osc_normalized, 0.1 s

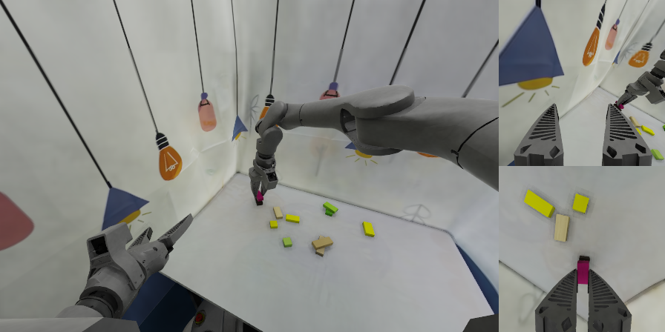R 478 -22 46, 20 7 -98, -31 95 0, 25. L 213 256 171, 93 -1 -38, 11 -95 30, 119. Base. Camera -117 24 588, 84 0 -55, -1 -100 -1

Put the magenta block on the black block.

[0.001, 0.002, -0.017, 0.000, 0.000, 0.000, 0.78, 0.000, 0.000, 0.000, 0.000, 0.000, 0.000, -0.99, 0.000, 0.000, 0.000]
